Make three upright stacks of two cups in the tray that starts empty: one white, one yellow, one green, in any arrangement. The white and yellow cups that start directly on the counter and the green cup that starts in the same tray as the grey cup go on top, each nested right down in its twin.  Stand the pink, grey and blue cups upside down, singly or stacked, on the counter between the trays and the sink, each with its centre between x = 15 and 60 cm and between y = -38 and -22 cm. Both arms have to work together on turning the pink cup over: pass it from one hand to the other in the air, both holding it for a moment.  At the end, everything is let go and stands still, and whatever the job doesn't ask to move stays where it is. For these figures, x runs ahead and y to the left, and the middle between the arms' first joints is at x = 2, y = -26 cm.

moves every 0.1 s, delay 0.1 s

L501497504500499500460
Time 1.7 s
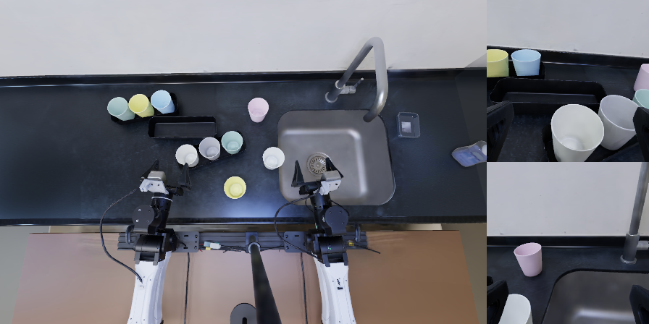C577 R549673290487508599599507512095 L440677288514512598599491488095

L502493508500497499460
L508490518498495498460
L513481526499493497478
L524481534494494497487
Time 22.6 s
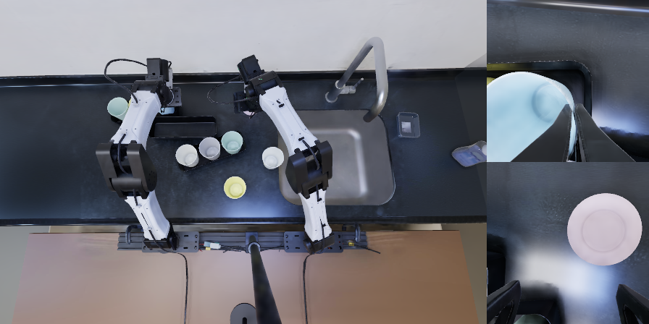C577 R498691343473594522596525512075 L426700354485591538599511511005

R483388490511505571500 L510445492497500496496
R484401484507503570500 L517444493498500491496
R486413480506501566500 L533440485500500472496
R491415478507501562500 L548438477502501454496
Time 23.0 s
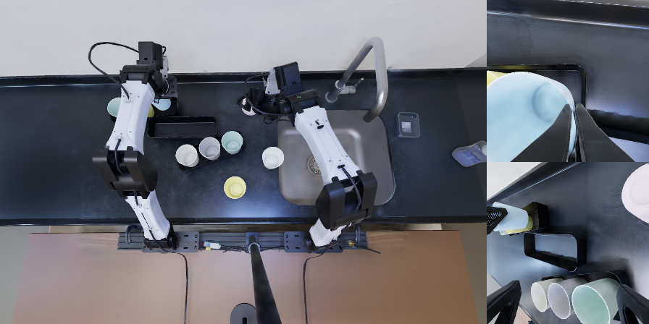C577 R498672332428564525566575497075 L428683355488592538599508511005

R494414483512502554500 L553438466503501441496
R497412486516502549500 L550423462507499435496
R500417487519502543500 L546410460510498432496
R503422485521502538500 L547405463512499430496
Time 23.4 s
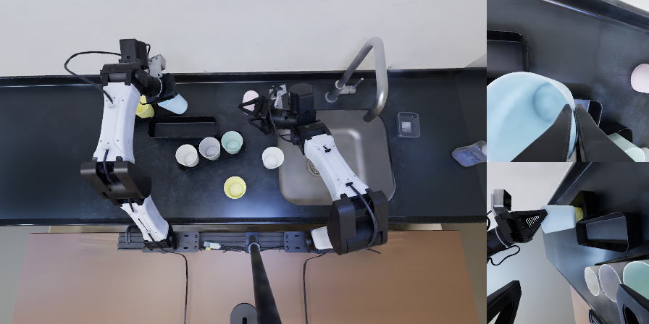C577 R496666324410533527530594484075 L440673345532588536591460515005

R504435488520502530500 L550411464512501431496
R505447490518502522500 L550417461510502433496
R505448494519501515500 L548425463510502442496
R505445500521500510500 L544429468512501451496
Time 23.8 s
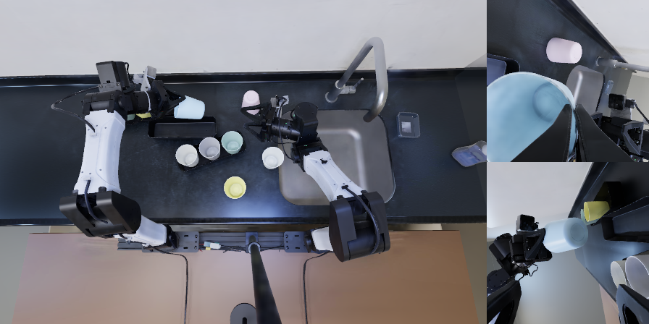C577 R495665320406515531509598480075 L453659333573554541549416522005

R504446501522500508500 L541434477515501463496
R505451500520500507500 L542440482517502472496
R505453500520500506500 L539454484515505482496
R505456500519500505500 L532466484513506490496
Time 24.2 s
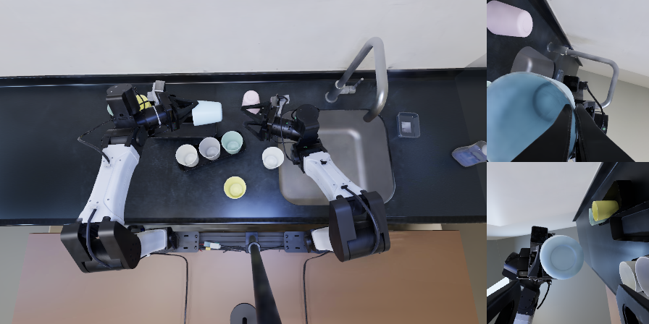C577 R495662320406510531505598482075 L465652326585526546516404524005

R505461500518500504500 L518470488512505495496
R504469502515501503500 L508472489512503497496
R502478503512501503500 L502473491512502498496
R500484503509500502500 L501474491512502498496
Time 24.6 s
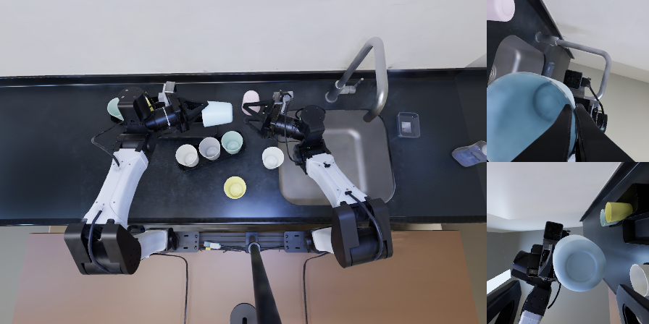C577 R496655320405505532502600492075 L471651325587521544512403523005

R500488503506500501500 L501474491512502499496
R500493502504500501500 L501475490512502499496
R500496502 L501477492510502499496
L501484494508502499496
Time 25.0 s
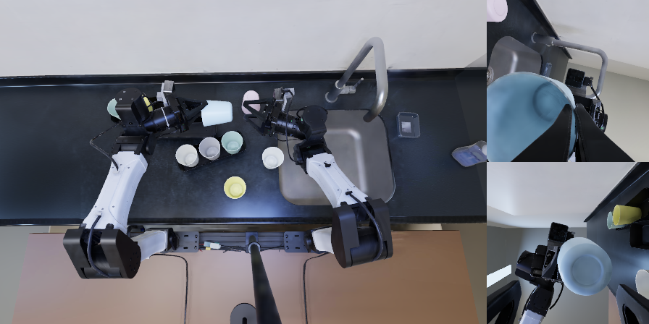C577 R496651320405501532500600499075 L471646323587518545511402516005

R500502502 L501493497504502499496
R500503502
R500503501
R500504501
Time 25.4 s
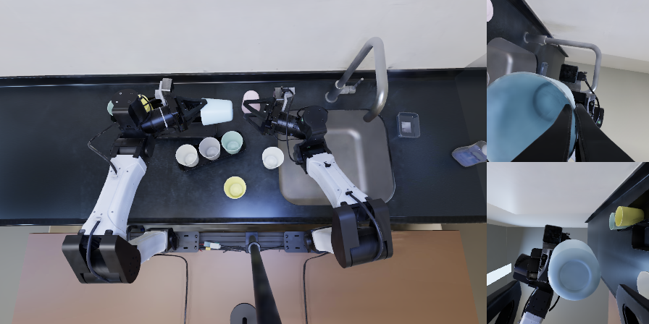C577 R496650320405500532500600500075 L471644322588515545511401512005

R500504501
R500504501 L500502501
R500504501 L500502501
R500504501 L500502501
R499504501 L500502501
R500503501 L500502501
R500503501 L500502501
R500502500 L500502501
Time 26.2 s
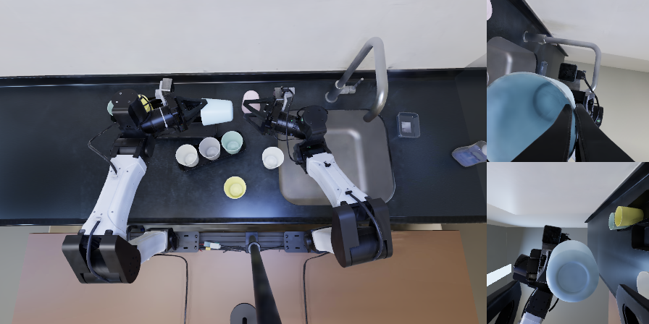C577 R496651320405500532500600499075 L471644322588515544511401512005

L500502501
L500502501
R492500501499501500518 L499502501
R484499502499501499518 L499502501
R474499503499502499510
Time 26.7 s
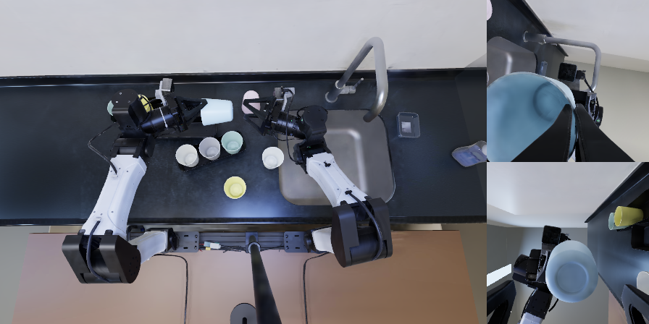C577 R496651320405500532500600499088 L471644322588515544511401512005

R465499504499503500500
R465503502499503500500
R469506502499503499500
R478504502499503499500
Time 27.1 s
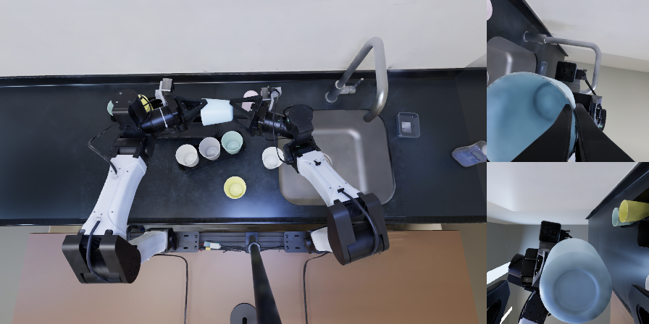C577 R486651319405500530500600498093 L471644322588515544511401512005

R484502502
R490501502
R494502503
R496501503
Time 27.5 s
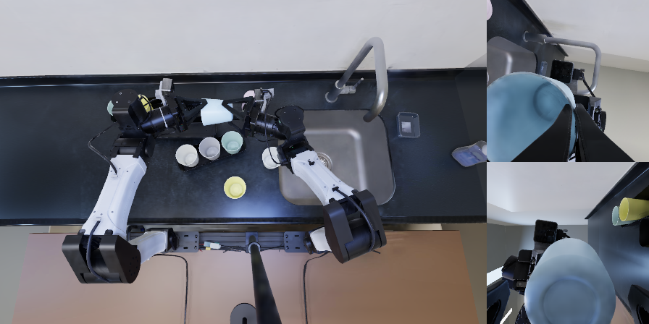C577 R482651319405501530500600498093 L471644322588515544511401512005

R496501502
R496501502
R496501501
R496501501
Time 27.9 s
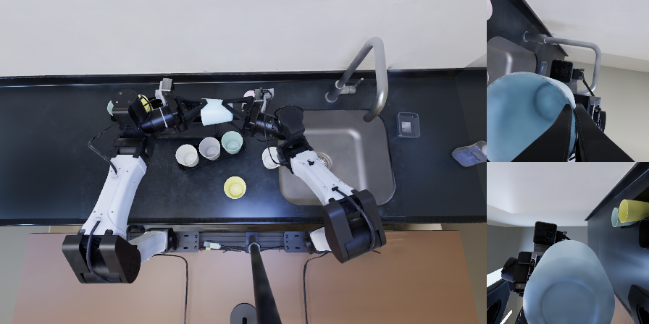C577 R482651320405501531500600498093 L471644322588515544511401512005

R497501501
hold
hold
hold
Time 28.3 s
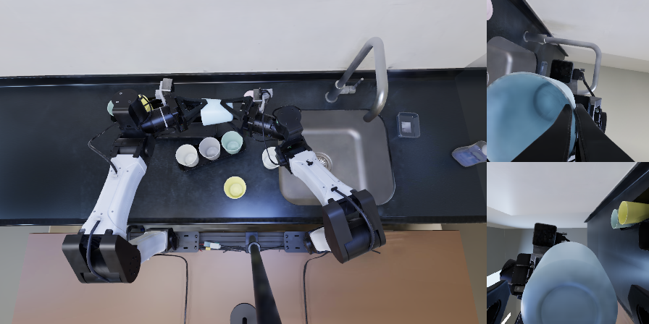C577 R481652320405501533501600498093 L471644322588515544511401512005

hold
R500500499500499500460 L500500500500500500522
R500500499500499500460 L500500500500500500522
R500500499500499500460 L500500500500500500516
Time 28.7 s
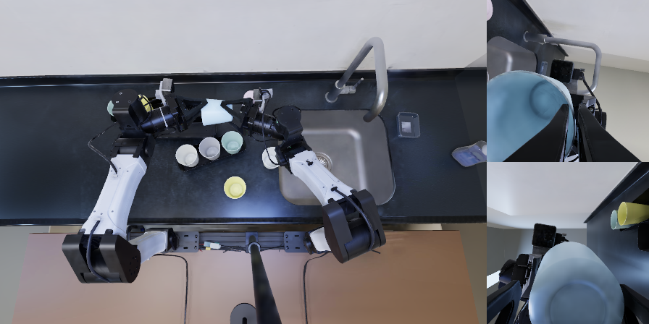C577 R481652320406502533501600498068 L471644322588515544511401512017

R500498499500499500460
R500498499501499501460
R500498499501499501460
R500498498
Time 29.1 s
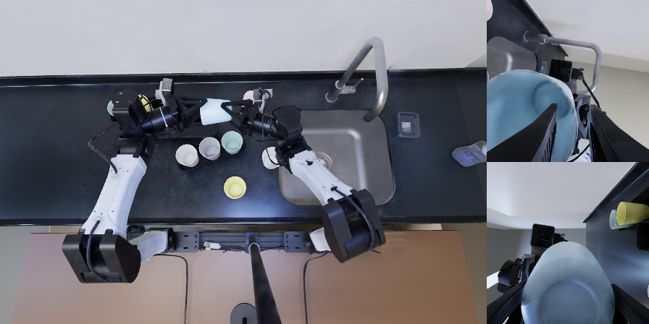C577 R481652320406502533501600497061 L471644322588515544511401512025

R500497499
R500497499
R500497499
R500497499
R500498499
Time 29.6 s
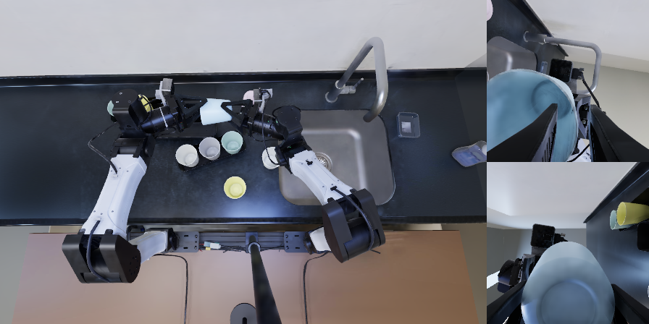C577 R481652320406502533501600498061 L471644322588515544511401512025

hold
hold
hold
hold
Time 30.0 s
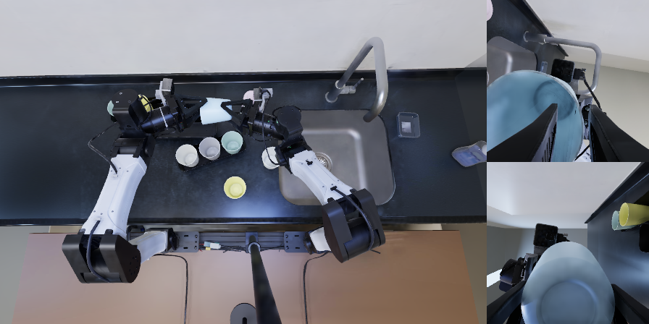C577 R481651320406501533500600499061 L471644322588515544511401512025

L490503498499501501508
L480505495499502501508
R510506498498498497490 L471513489499503507500
R520511497497497495490 L467518483500505513500
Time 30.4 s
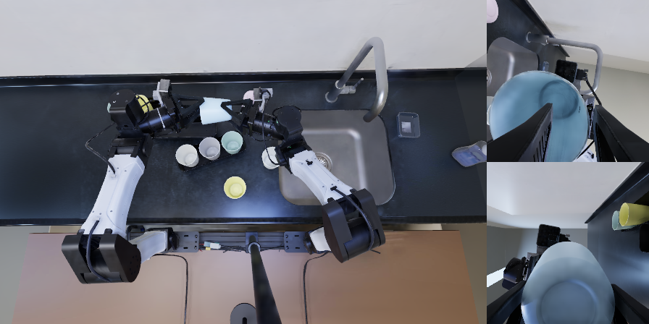C577 R481651320405501532500600499061 L468645322588517545512402513033

R532521495498496485490 L469521479501507522500
R543527496501497476490 L469524476501507529500
R541525494502497469490 L466532466503512544500
R535516493505496466490 L460540457504516556500
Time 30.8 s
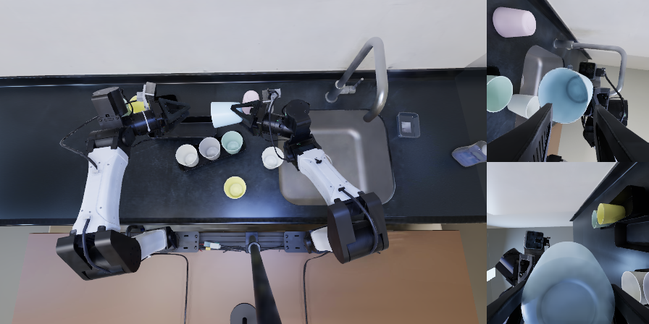C577 R490659322406515531514599496061 L457651319583534543533406510033

R533517491504495460490 L453542461507516565500
R538527490502496453490 L449542467509514569500
R546536488498496441490 L451543472512512568500
R553545487494496432490 L454540475515510566500
